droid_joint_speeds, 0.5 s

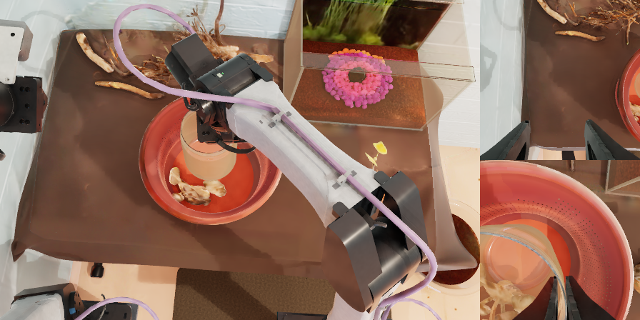R joints 40 108 92 -66 17 33, 328 -22 164, 29 -14 -95, 8 -98 17, 5. L joints 12 71 83 -73 7 10, 278 270 305, 50 -1 -86, 0 -100 1, 39. Camera -3 2 870, 36 -5 -93, 5 -100 7

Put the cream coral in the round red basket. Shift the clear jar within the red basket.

[0.02, 0.01, -0.14, 0.14, 0.00, 0.02, 1.00, 0.00, 0.00, 0.00, 0.00, 0.00, 0.00, 0.56]
